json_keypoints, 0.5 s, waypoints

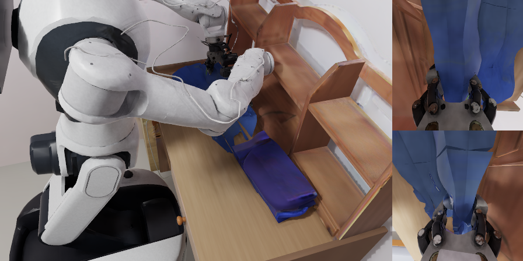R 451 83 59, -3 33 -94, 100 7 0, 52. L 439 283 62, 2 -34 -94, -100 -8 0, 48. Camera 49 -735 833, 19 68 -71, 96 -28 0
{"right": {"points": [453.8, 43.9, 172.3, 414.8, 80.8, 59.1, 486.6, 85.5, 58.8]}, "left": {"points": [436.2, 323.7, 174.8, 405.3, 280.6, 62.0, 472.8, 285.9, 61.8]}}

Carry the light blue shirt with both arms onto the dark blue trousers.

{"right": {"points": [448.0, 45.6, 196.4, 430.7, 84.8, 83.2, 462.5, 86.9, 83.5]}, "left": {"points": [430.8, 321.9, 198.4, 421.8, 280.1, 85.5, 448.6, 282.3, 85.7]}}
